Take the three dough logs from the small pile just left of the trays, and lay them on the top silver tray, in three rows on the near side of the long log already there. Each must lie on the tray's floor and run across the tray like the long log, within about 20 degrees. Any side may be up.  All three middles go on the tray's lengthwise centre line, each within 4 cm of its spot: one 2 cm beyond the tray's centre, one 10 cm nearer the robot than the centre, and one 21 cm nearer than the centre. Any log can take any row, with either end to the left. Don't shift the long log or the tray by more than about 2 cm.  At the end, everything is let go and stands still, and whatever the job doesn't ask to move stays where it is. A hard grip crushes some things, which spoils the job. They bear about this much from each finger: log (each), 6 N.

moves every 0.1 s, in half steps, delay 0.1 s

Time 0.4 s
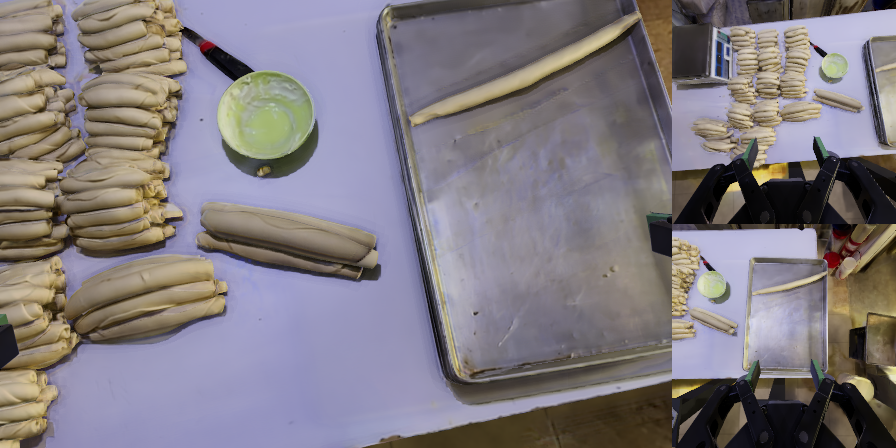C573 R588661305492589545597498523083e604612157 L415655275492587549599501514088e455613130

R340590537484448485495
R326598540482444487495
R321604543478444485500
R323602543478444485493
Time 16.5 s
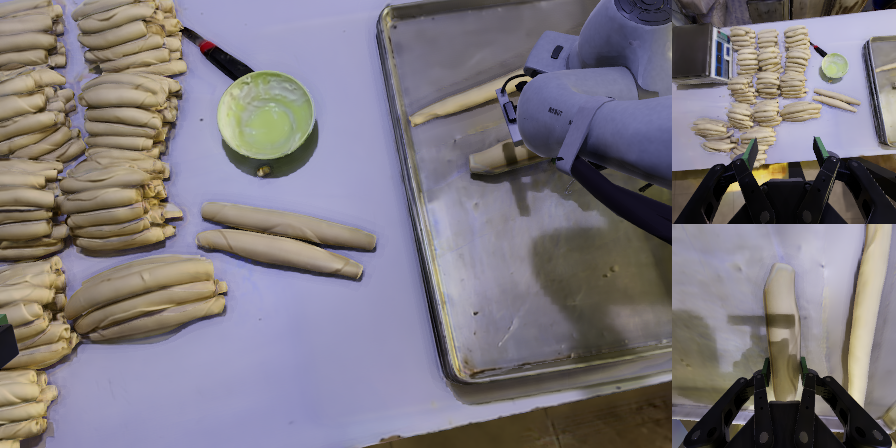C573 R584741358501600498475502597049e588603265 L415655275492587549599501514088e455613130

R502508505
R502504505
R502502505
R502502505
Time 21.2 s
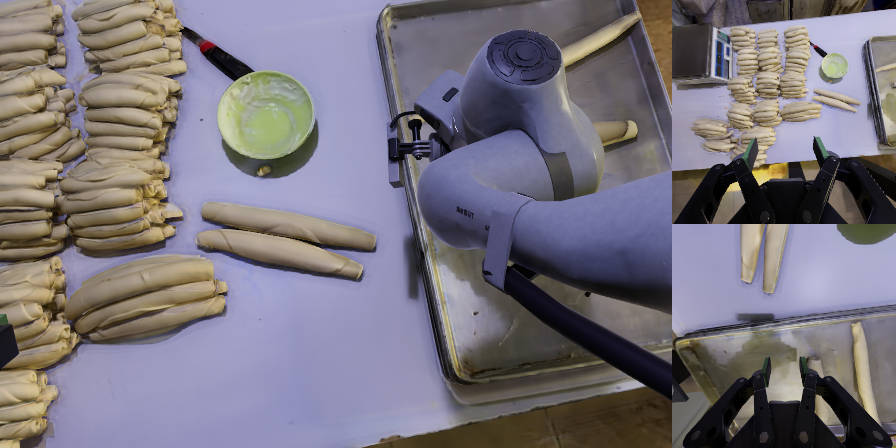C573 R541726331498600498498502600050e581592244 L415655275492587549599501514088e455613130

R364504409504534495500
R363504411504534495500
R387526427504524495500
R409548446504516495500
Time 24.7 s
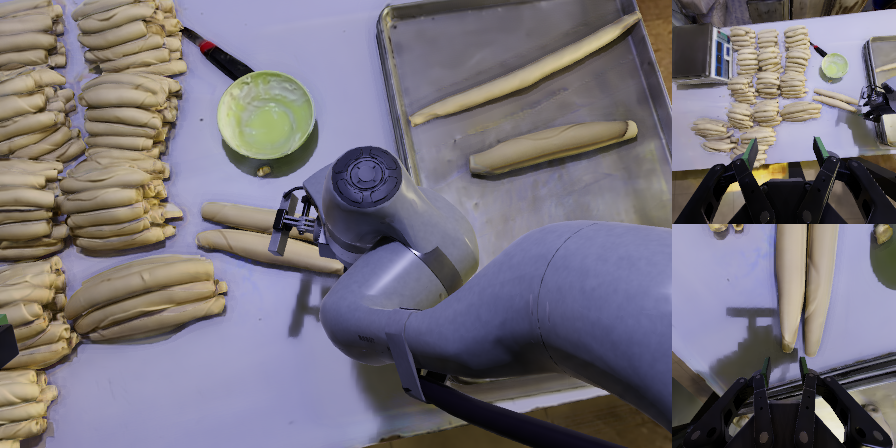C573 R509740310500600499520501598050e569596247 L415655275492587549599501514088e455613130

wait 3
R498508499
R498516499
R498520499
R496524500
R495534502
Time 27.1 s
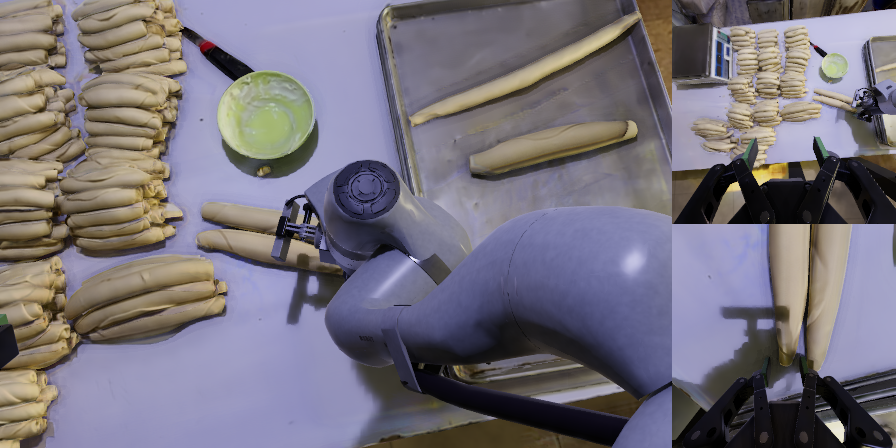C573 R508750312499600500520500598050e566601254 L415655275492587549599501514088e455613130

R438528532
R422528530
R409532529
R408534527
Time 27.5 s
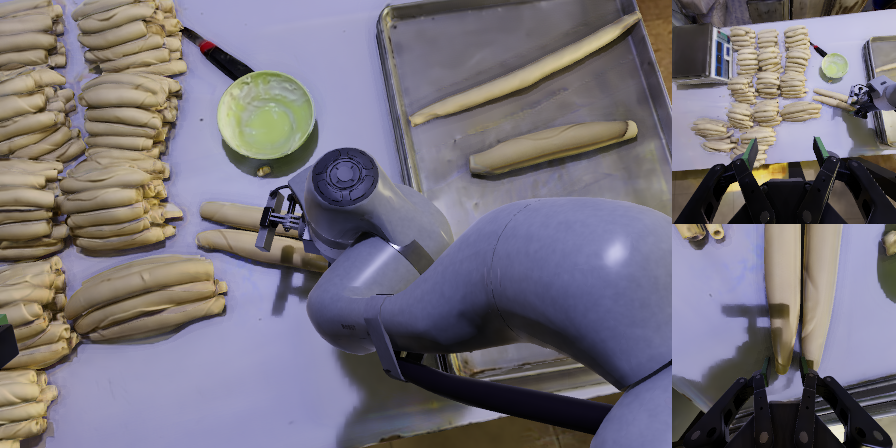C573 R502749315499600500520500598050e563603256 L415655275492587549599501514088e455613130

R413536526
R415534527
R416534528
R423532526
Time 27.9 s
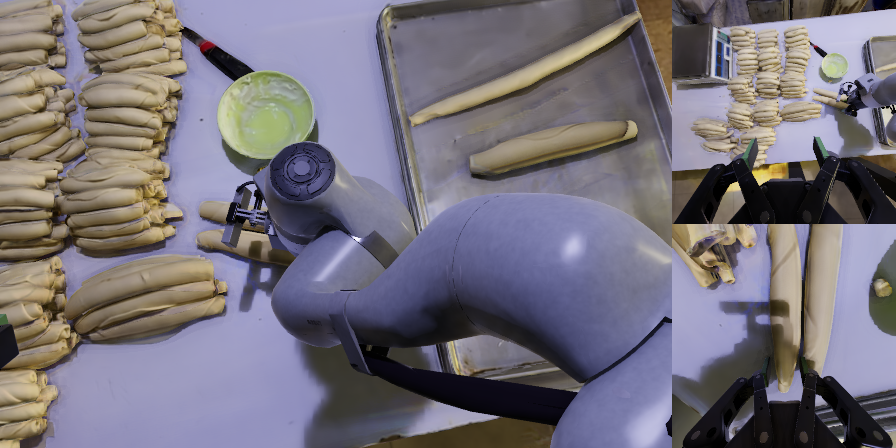C573 R491749316499600500519500598050e558607258 L415655275492587549599501514088e455613130

R432532521
R444530517
R454528513
R466528510
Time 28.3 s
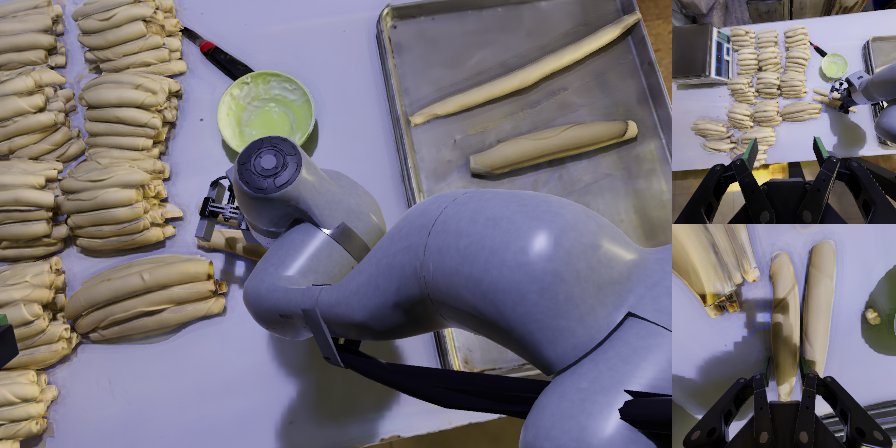C573 R483750318499600500519500598050e555610259 L415655275492587549599501514088e455613130

R473528509
R480528507
R485528505
R485528505
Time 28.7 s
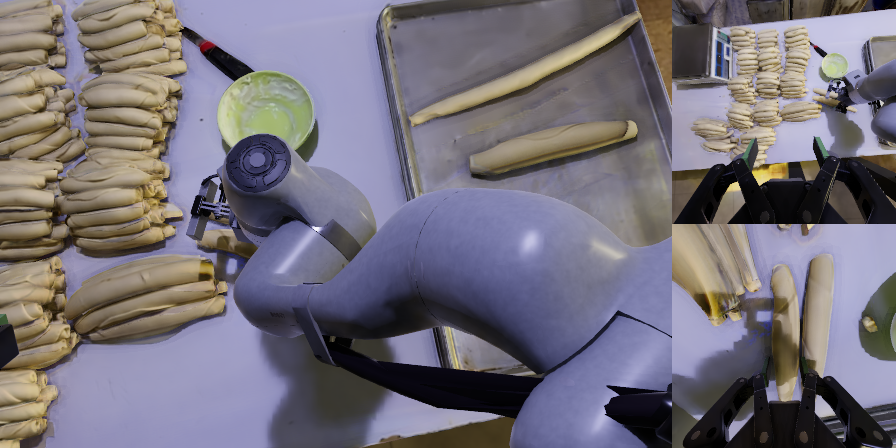C573 R481750319499600500519500598050e554611260 L415655275492587549599501514088e455613130

R488528504
R487528506
R489526506
R491524507
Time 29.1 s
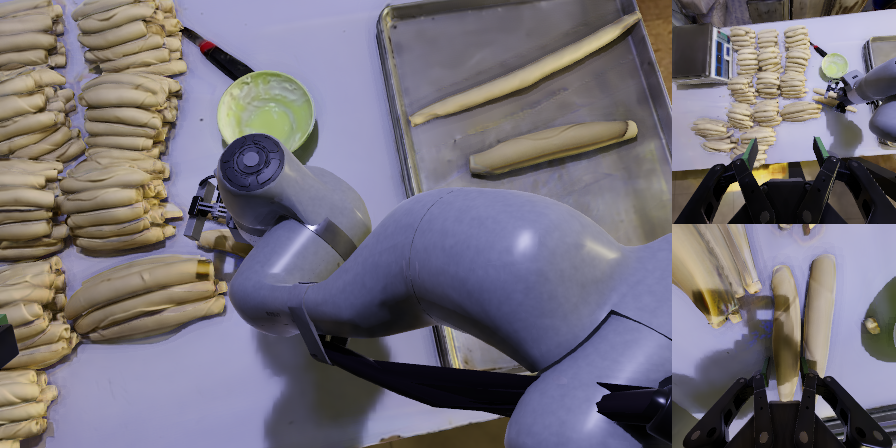C573 R480750318500600499520501598050e553612260 L415655275492587549599501514088e455613130

R491522507
R491522507
R492518503
R492514499
R491512495
R491510490
R491514486
R489516483
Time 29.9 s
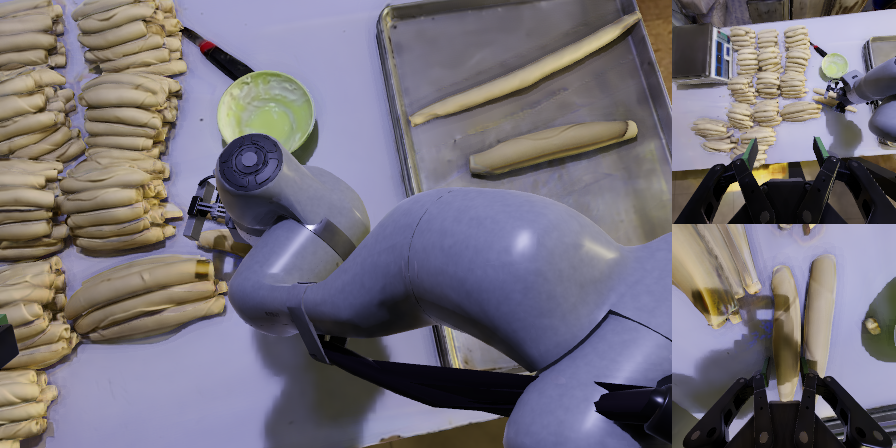C573 R480750318500600499520501598050e553612260 L415655275492587549599501514088e455613130

R489520483
R489522485
R489524485
R488524487
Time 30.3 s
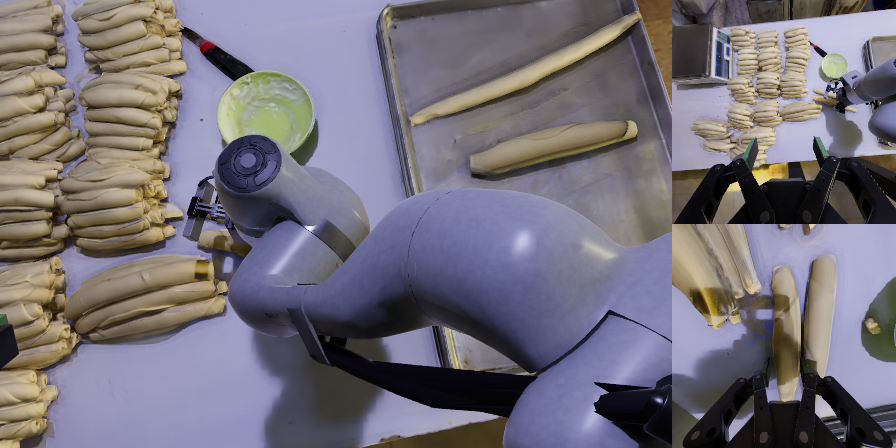C573 R480750318501600500520500598050e553612260 L415655275492587549599501514088e455613130

R490524488
R490524488
R488524487
R488524487
R490524488
R490524488
R490524488
R490524488
R492514486
R495504485
R494500483
R493498478
R490498475
R489498472
R490500470
R490502470
R489506472
R492512476
R496516483
R497520486
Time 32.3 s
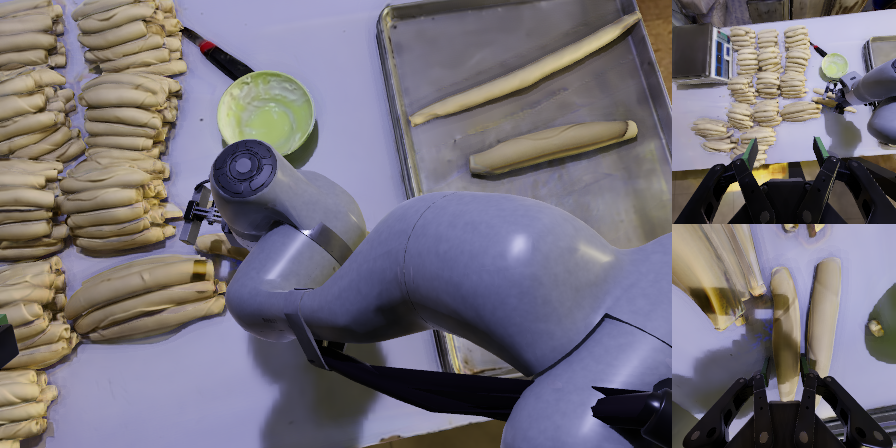C573 R479750317501600500520500598050e552612260 L415655275492587549599501514088e455613130

R496520488
R497522490
R497522490
R497522490
R497518490
R497516490
R497514490
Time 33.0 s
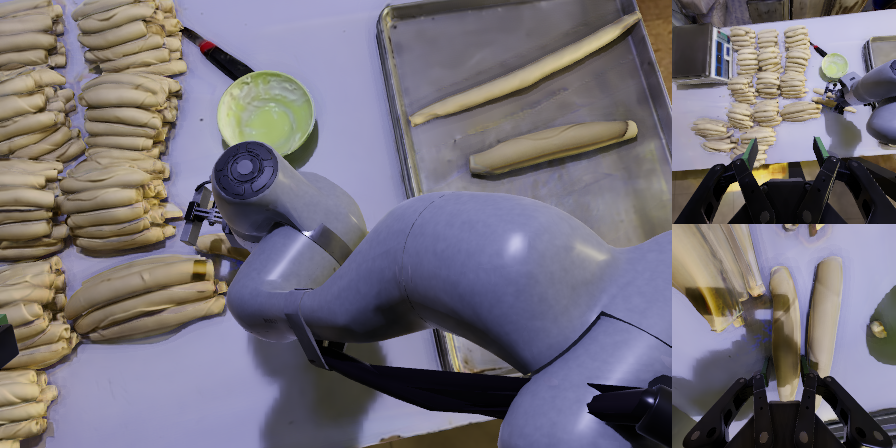C573 R479751317501600500520500598050e552613260 L415655275492587549599501514088e455613130

R497512490
R497512490
R497510490
R497510490
R498508495500496500500
R497508501500494500500
R497508501500494500500
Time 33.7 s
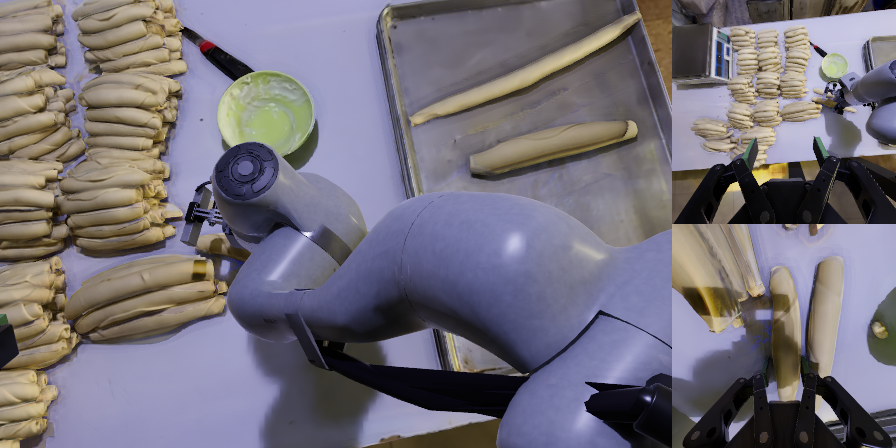C573 R479752317500600500520500598050e552613260 L415655275492587549599501514088e455613130

R497508501
R497506501
R497506501
R497504501
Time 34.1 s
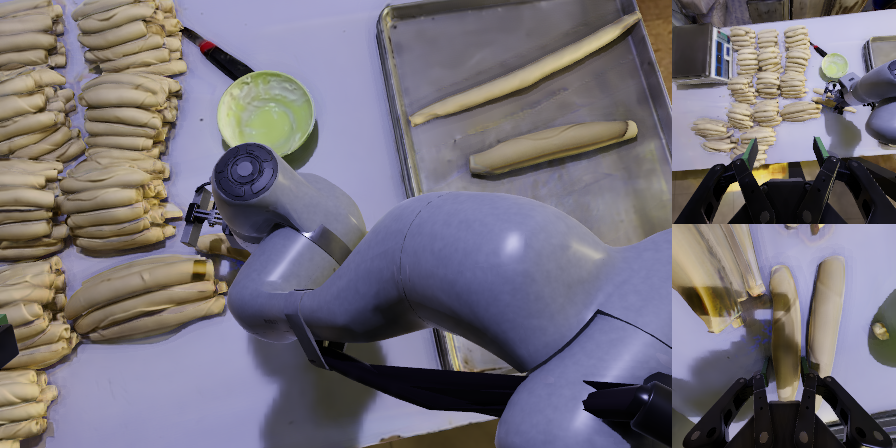C573 R479752317501600500519500598050e552613261 L415655275492587549599501514088e455613130

R497504501
R497504501
R497504501
R497504501499498502493
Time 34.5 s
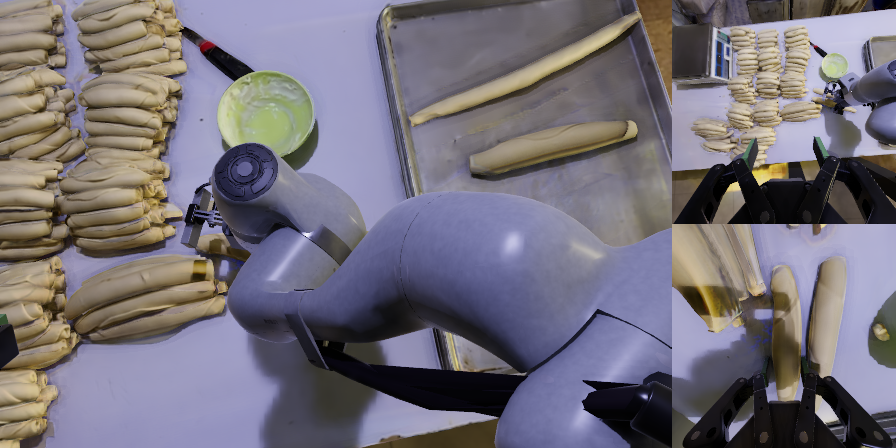C573 R479752317501600500518500598050e552613261 L415655275492587549599501514088e455613130

R497504501499498502493
R497504501499498502493
R495504496
R496504494
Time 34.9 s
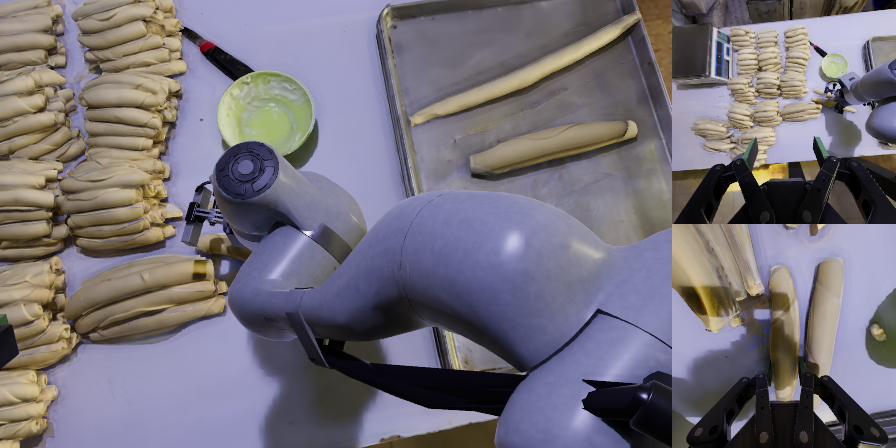C573 R479752318501600500517500598043e552613260 L415655275492587549599501514088e455613130

R495504496
R495504496
R495504496
R495504496
R495504496
R495504496
R495504496
R495504496
R495504496
R495504496
R495504496
R495504496
R495504496
R498500495
R500494496
R509486493
R521480491
R532462489
R544442487
R542412486
R537382488
R530372490
R526376489
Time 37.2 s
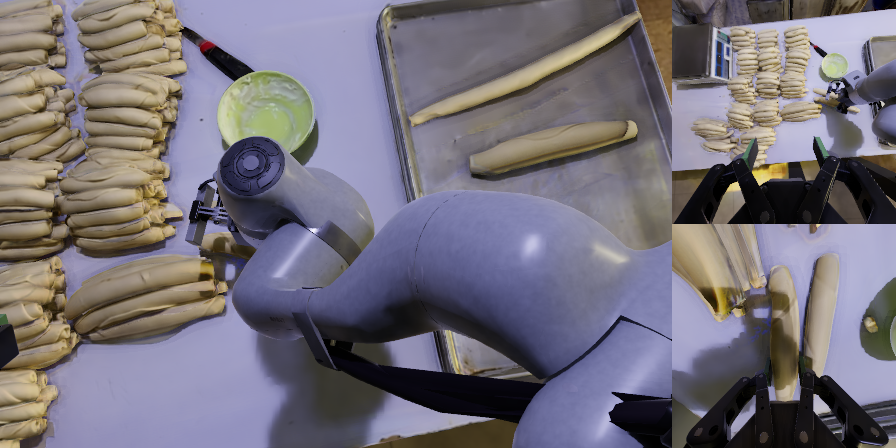C573 R481749318501600500516499599043e554611259 L415655275492587549599501514088e455613130

R525402486
R523426485
R523448485
R522460487
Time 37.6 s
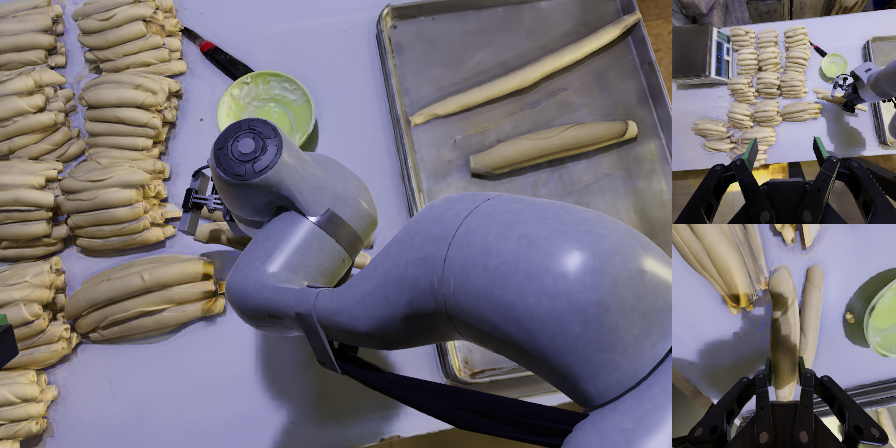C573 R482737318501600501516499599043e558605254 L415655275492587549599501514088e455613130

R521464489
R521464491
R518462492
R516462493
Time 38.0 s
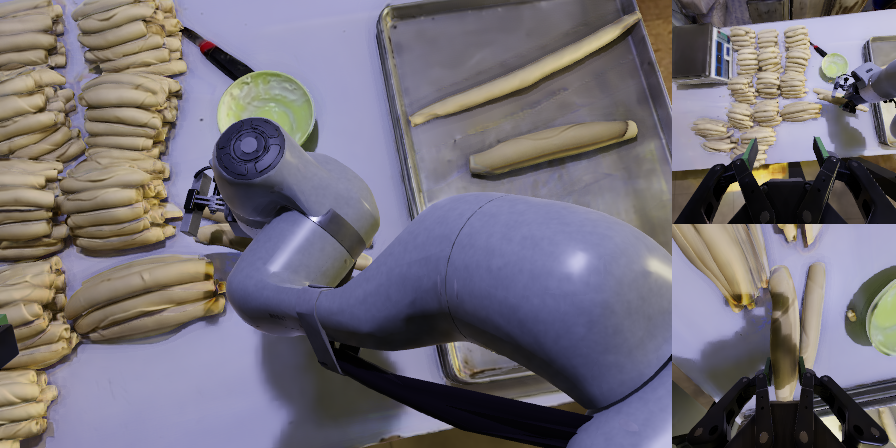C573 R483736317501600500516500599043e559604254 L415655275492587549599501514088e455613130

R512468496
R506478496
R501492496
hold
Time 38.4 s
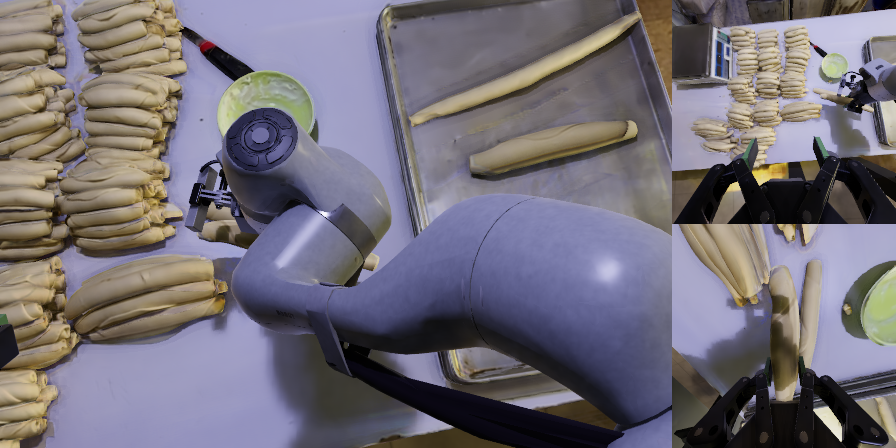C573 R485731316500600500517500599043e561602252 L415655275492587549599501514088e455613130

R496508500
R496508505
R493506506
R493506506
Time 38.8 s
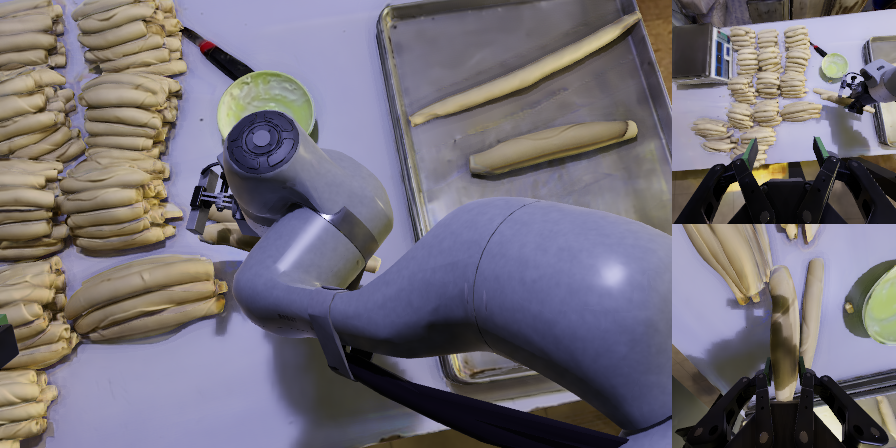C573 R485731315500600499517501599043e562601251 L415655275492587549599501514088e455613130

R493506506
R493506506
R493506506
R493506506
R493504506
R493504506
R493502506
R496500505
hold
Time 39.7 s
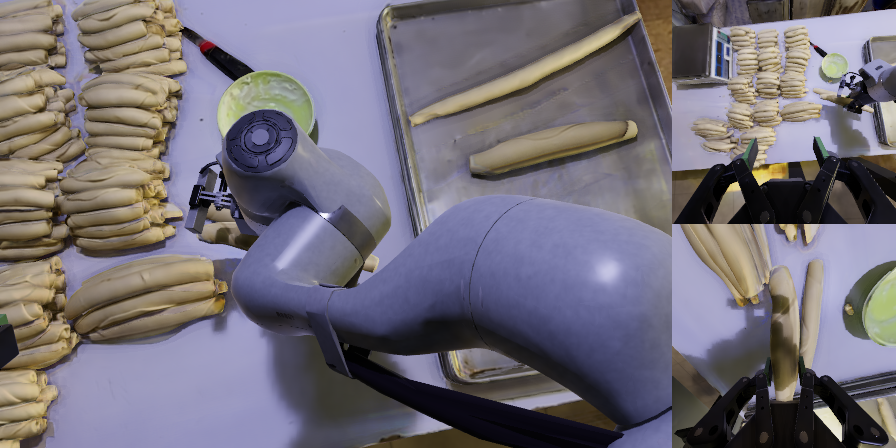C573 R485732316500600499517501599043e561602252 L415655275492587549599501514088e455613130

hold
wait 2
R516498502
R529496503
R558492505501496498500
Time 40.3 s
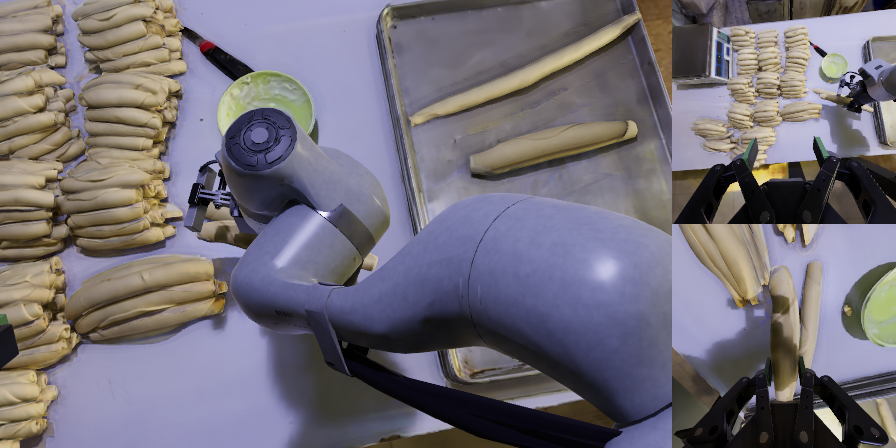C573 R484732316500600499517501599043e561602252 L415655275492587549599501514088e455613130

R583486506500490500500
R618480505500484500500
R642472503502480501500
R669468501502476501500
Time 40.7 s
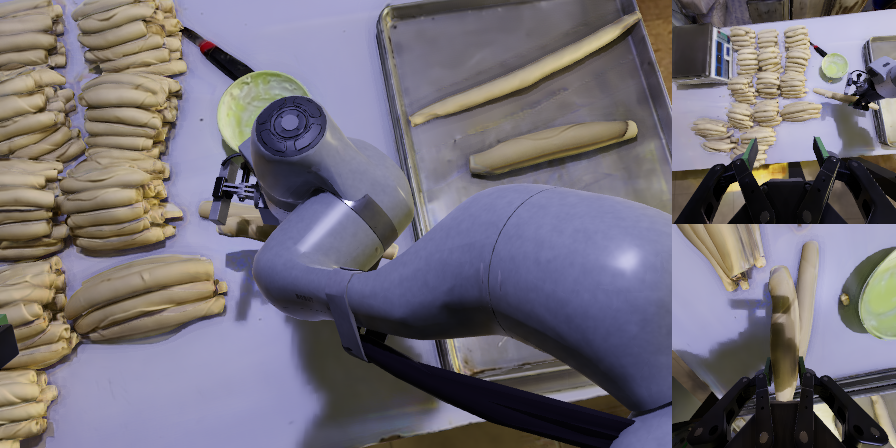C573 R494733320500600499512501599043e565601252 L415655275492587549599501514088e455613130

R684468496503474499500
R693472493503472499500
R694476491502472501500
R692480492502472501500
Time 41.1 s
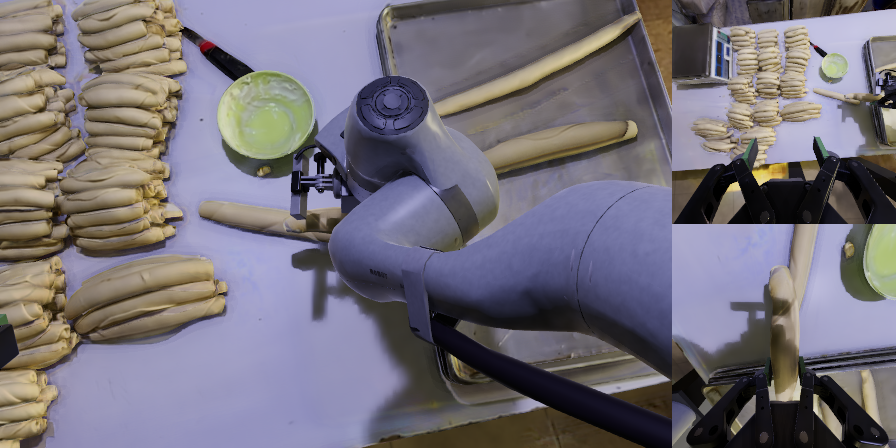C573 R519731324500600498498502600043e574595248 L415655275492587549599501514088e455613130

R687482493502472501500
R685484492502472501500
R681484492502472501500
R678484493504476501500
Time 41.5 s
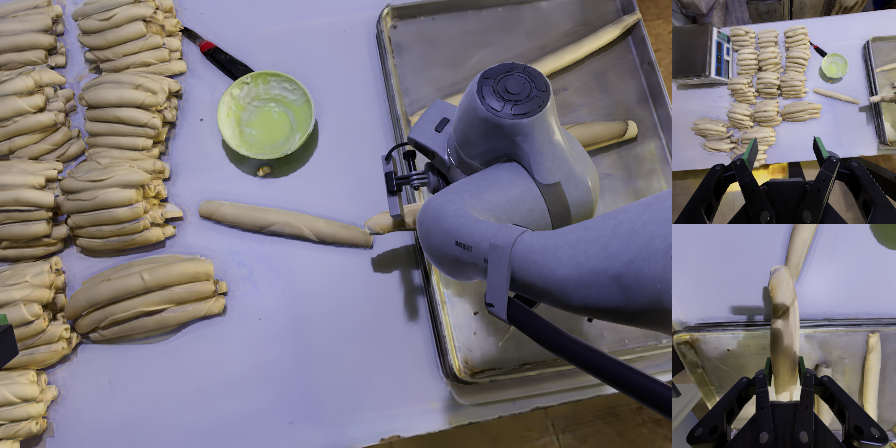C573 R548731327500600498484502599043e582592243 L415655275492587549599501514088e455613130

R676484495504482501500
R659492493504490501500
R643500491
R602524486
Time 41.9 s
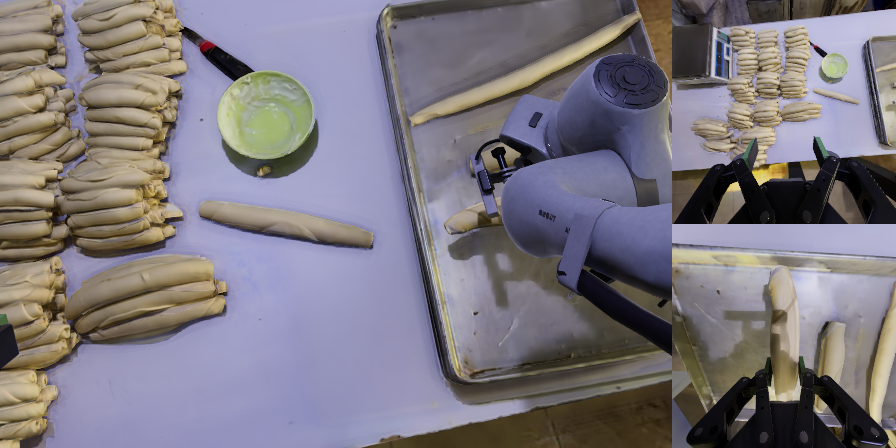C573 R575731330500600499476501597043e588591241 L415655275492587549599501514088e455613130

R568544483
R532556482
R512564485
R502558488
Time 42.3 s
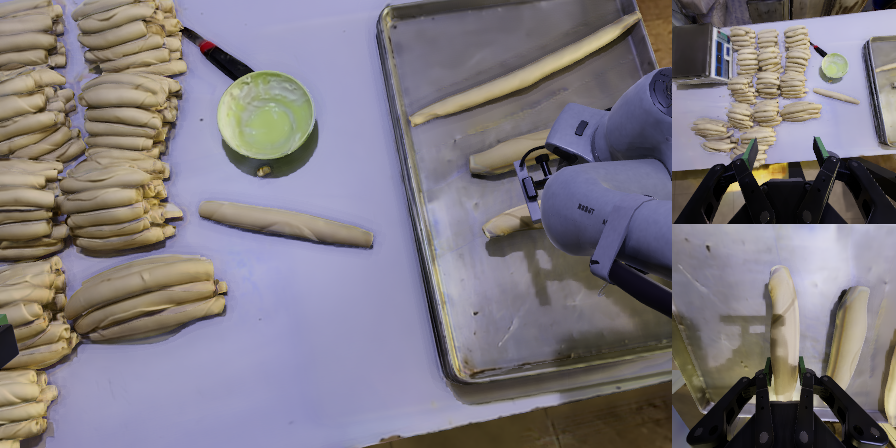C573 R587736330500600500475500597043e590591244 L415655275492587549599501514088e455613130

R501548492
R501534492
R500522494
R500514494
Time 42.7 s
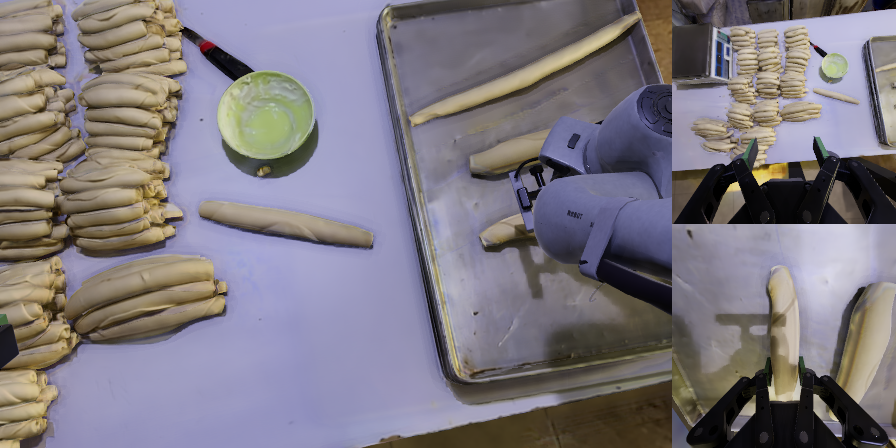C573 R587743329500600500475500597043e590593249 L415655275492587549599501514088e455613130

R500508496
R500506496
R500504496
R500504496
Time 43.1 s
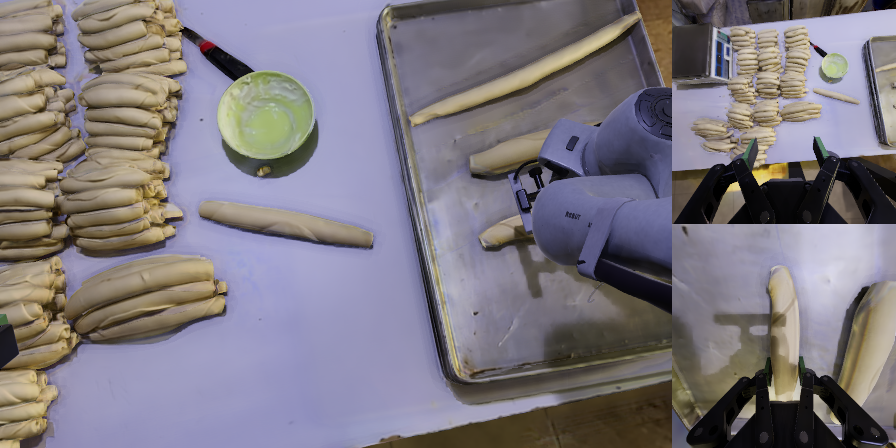C573 R587744329500600500475500597043e590594250 L415655275492587549599501514088e455613130

R500504494
R500504494
R500502494
R500502496
R500502496
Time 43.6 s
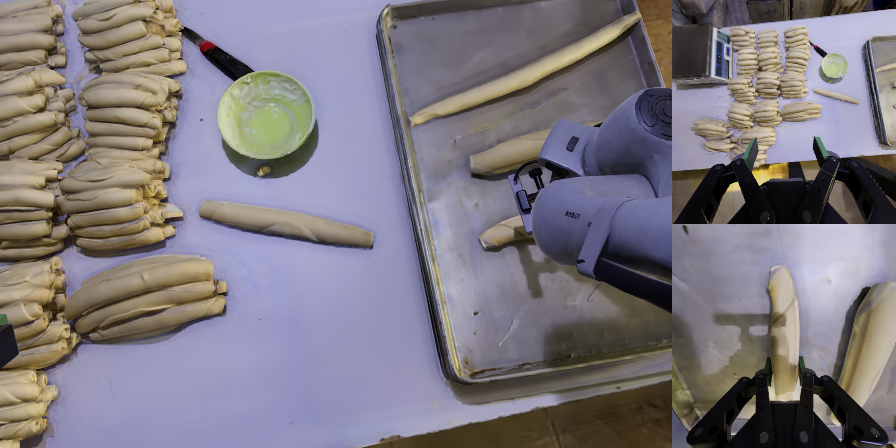C573 R587744329500600500475500597043e590594250 L415655275492587549599501514088e455613130

R500500496
R498500495
R498500495
R498500495
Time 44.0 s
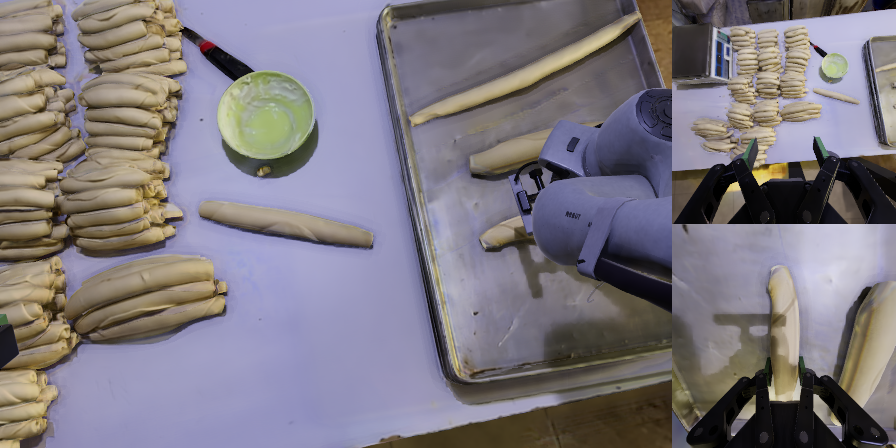C573 R587744329500600500475500597043e590594250 L415655275492587549599501514088e455613130

R499498497
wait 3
R500496500500500500508
R500496500500500500508
R500490500500500500508
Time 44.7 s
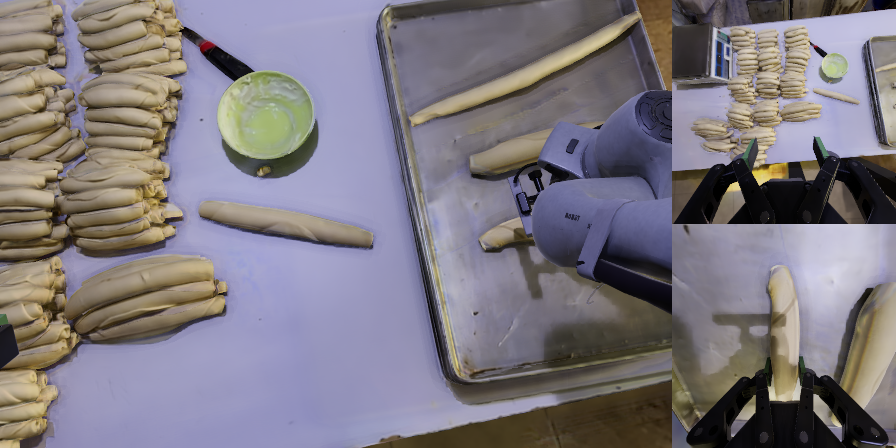C573 R587745329500600500475500597047e590594250 L415655275492587549599501514088e455613130

R500486500
R500468500
R501452498
R498424495
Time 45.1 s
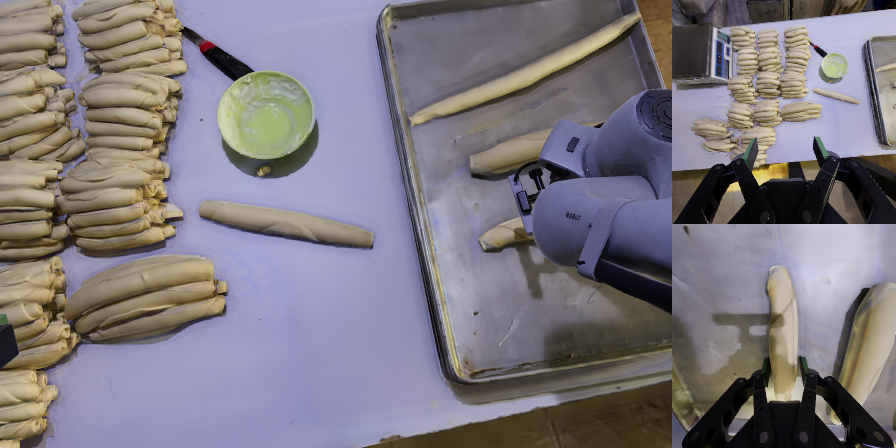C573 R587743329500600501475499597051e590593249 L415655275492587549599501514088e455613130

R495402492
R456404492496500499495
R417414492496500499495
R366444491497510497495
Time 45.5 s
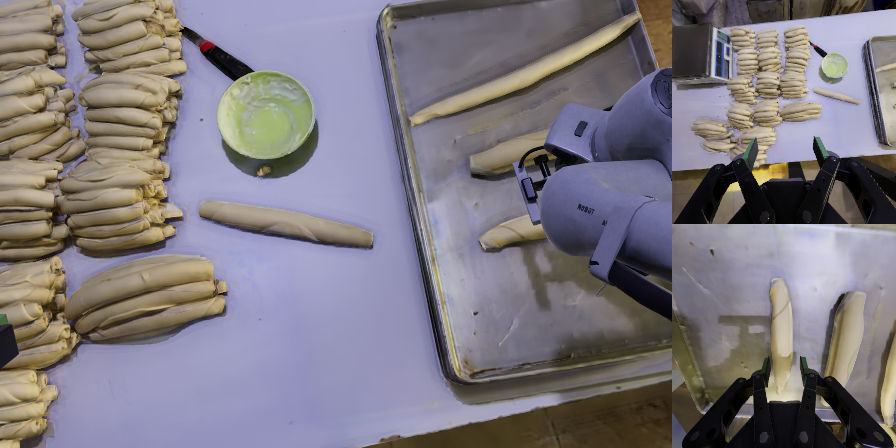C573 R584732330499600501474499596049e590590241 L415655275492587549599501514088e455613130

R333472494497520497500
R318492494495526496500
R316500498495528496500
R320508506495530496500
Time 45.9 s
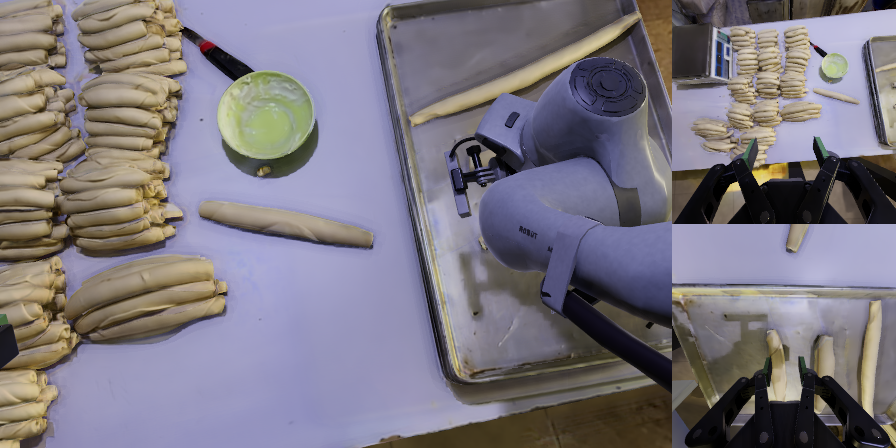C573 R558725328498600502482498598046e586589237 L415655275492587549599501514088e455613130

R323514514496530494500
R324520518494532493500
R323522520494532493500
R321522521495532492500
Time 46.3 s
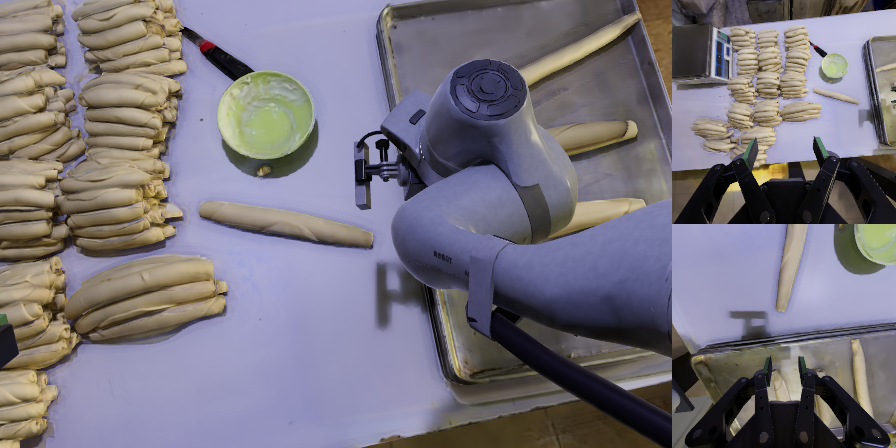C573 R530724327497600502497498600046e580591241 L415655275492587549599501514088e455613130

R320522523495530492500
R318522522497530492500
R317524524497528490500
R347548525497520490500
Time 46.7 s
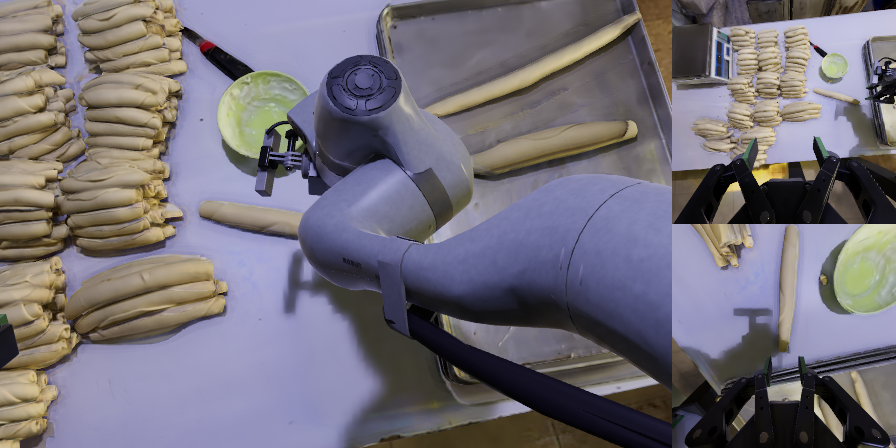C573 R501724327496600500511500599046e570597249 L415655275492587549599501514088e455613130

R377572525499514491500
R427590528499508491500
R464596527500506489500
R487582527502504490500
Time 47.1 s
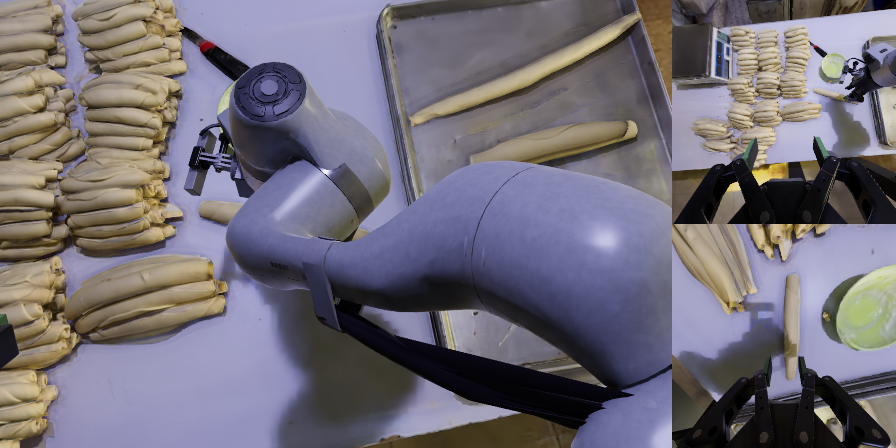C573 R483731327496600498517502599046e561605257 L415655275492587549599501514088e455613130

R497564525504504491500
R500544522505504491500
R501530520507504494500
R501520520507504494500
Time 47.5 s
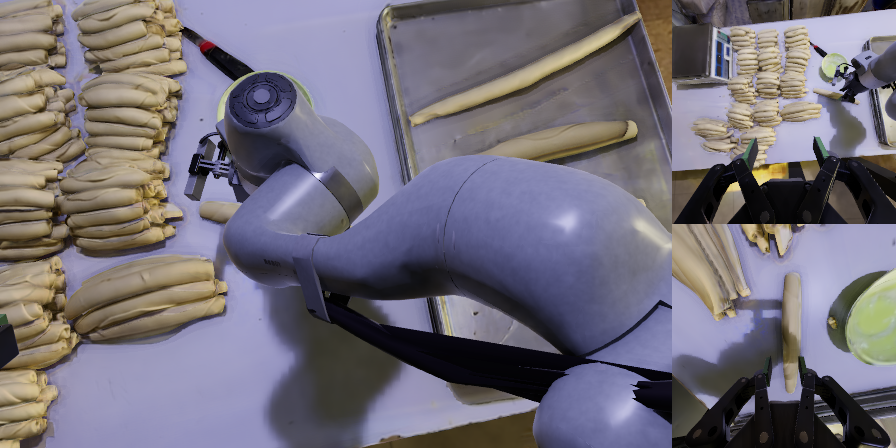C573 R481738328497600497517504598046e558610261 L415655275492587549599501514088e455613130

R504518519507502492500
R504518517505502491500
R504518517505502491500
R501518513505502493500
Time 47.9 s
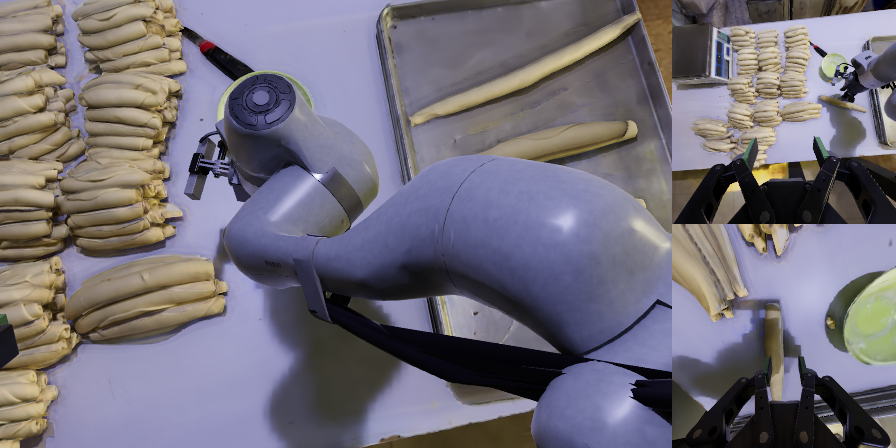C573 R482739329498600498518502598046e557610261 L415655275492587549599501514088e455613130

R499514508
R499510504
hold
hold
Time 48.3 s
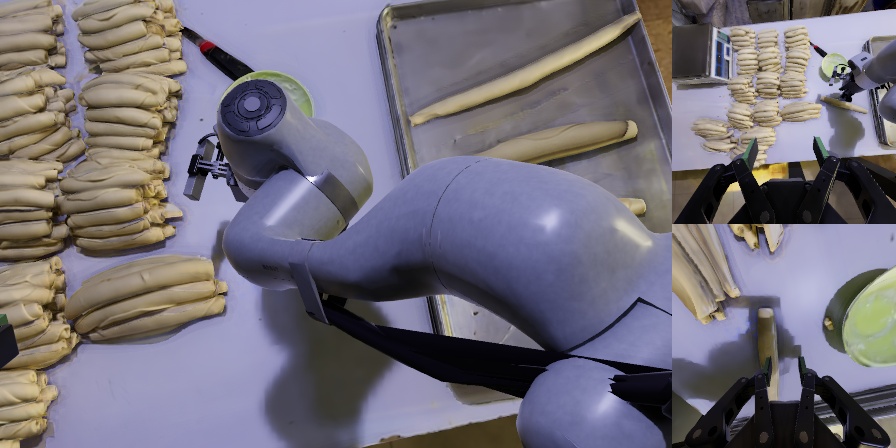C573 R481741330500600500518500598046e556612262 L415655275492587549599501514088e455613130

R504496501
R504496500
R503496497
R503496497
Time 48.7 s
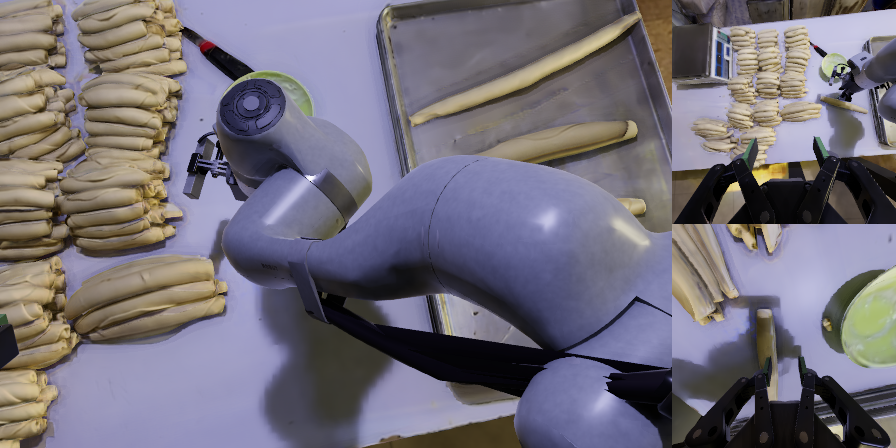C573 R481741330500600500519500598046e555612262 L415655275492587549599501514088e455613130

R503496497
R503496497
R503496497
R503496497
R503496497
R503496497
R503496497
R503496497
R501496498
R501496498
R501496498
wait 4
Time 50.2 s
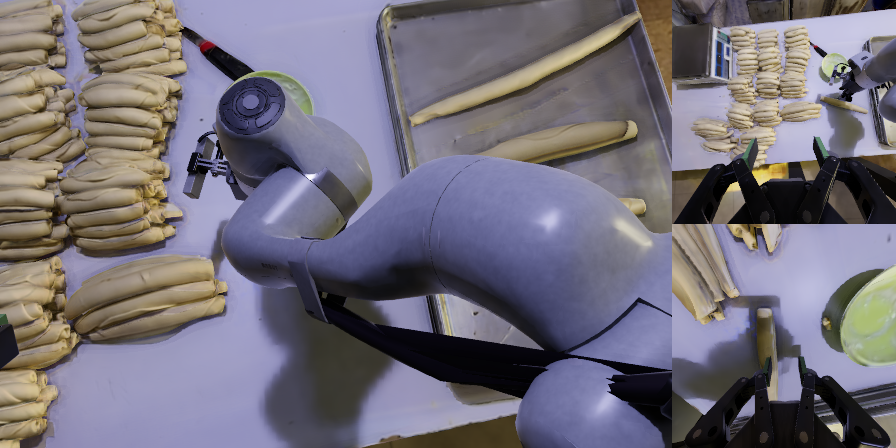C573 R481741330501600500519500598046e556612262 L415655275492587549599501514088e455613130

hold
R511502487
R521502478497502501500
R539500459
R552498447499504502500
R551496447500504504500
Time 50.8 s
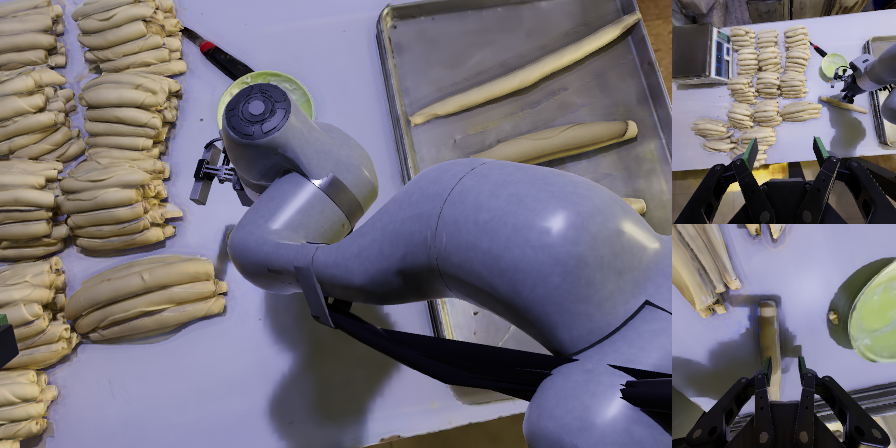C573 R485742327502600499519501598046e557610261 L415655275492587549599501514088e455613130

R547494450502506505500
R534492462502506505500
R522494472502506505500
R509496482502506505500
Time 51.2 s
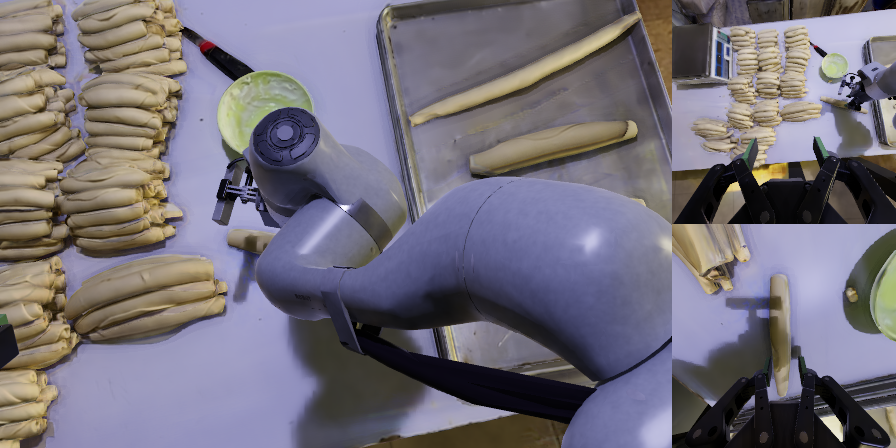C573 R492741321503600499519501598046e560605257 L415655275492587549599501514088e455613130

R502498490502504507500
R495498496502504507500
R494498500500504506500
R493498502500504504500
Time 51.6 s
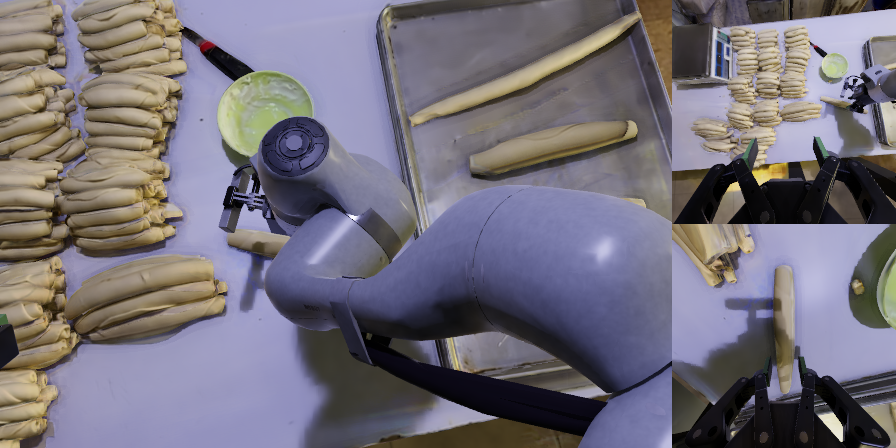C573 R494741319502600499519500598046e562604255 L415655275492587549599501514088e455613130

R491498501500504504500
R491498501500504504500
R491498501500504504500
R494498500500504504500
R496500499
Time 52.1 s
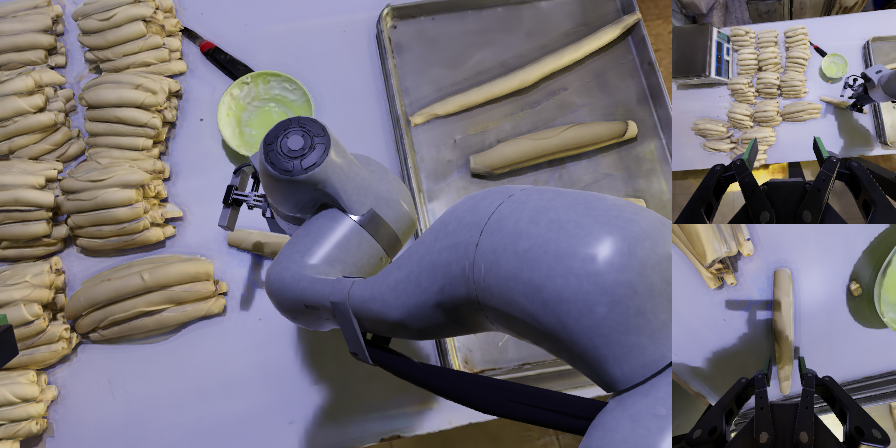C573 R493741319501600500520500598046e562604255 L415655275492587549599501514088e455613130

hold
hold
hold
hold
